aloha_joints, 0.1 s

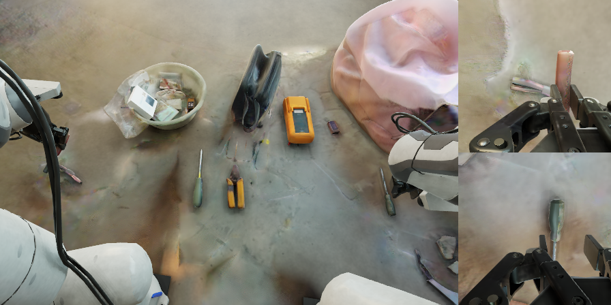R joints -22 -8 -4 -160 -3 152 -29, 343 -420 96, -1 0 -100, -8 100 0, 45. L joints 20 2 21 -143 0 145 -142, 356 563 111, 0 -1 -100, 3 -100 1, 16. Camera 1 -4 853, 47 8 -88, 14 -99 -1
[0.341, 0.039, 0.367, -2.500, -0.005, 2.539, -2.479, 0.18, -0.379, -0.142, -0.065, -2.787, -0.049, 2.652, -0.502, 0.51]

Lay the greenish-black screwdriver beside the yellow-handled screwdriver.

[0.336, 0.023, 0.372, -2.515, 0.000, 2.541, -2.488, 0.00, -0.380, -0.140, -0.065, -2.787, -0.050, 2.653, -0.502, 0.52]
